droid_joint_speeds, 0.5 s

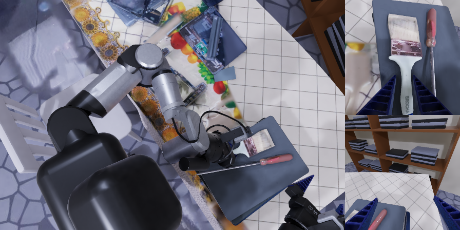R joints -25 -28 -25 -135 -39 81 -86, 497 -289 307, 95 17 -26, 18 -98 -1, 103. L joints -80 37 -67 -123 40 83 -7, 386 -72 145, 58 -35 -73, -21 -94 27, 33. Camera 170 -7 1012, 11 18 -98, 85 -53 0

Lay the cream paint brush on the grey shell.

[0.00, 0.00, 0.00, 0.00, 0.00, 0.00, 0.00, 0.00, -0.13, 0.40, 0.39, -0.29, 0.54, 0.12, 0.11, 0.66]
